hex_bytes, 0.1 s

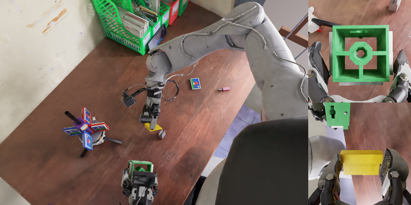R -19 775 206, -15 47 -87, -35 80 49, 65. L -50 784 33, -10 53 84, 97 25 -5, 102. Camera 903, 0 93 36, 100 0 0

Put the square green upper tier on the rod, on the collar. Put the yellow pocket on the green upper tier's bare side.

88D78B8DE8A88BB867CBD8008008008008008007D3
